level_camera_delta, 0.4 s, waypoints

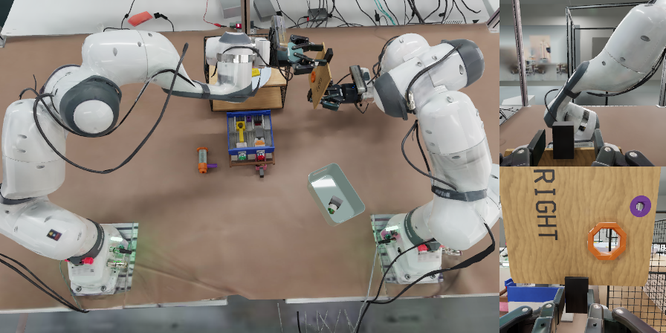R 229 918 693, -100 0 -7, -7 0 100, 26. L 216 704 683, 99 10 6, 6 -1 -100, 52. Camera 1055, -1 91 40, 100 1 0

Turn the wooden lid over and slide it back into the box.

R500500500500500500474 L517506511500499502499
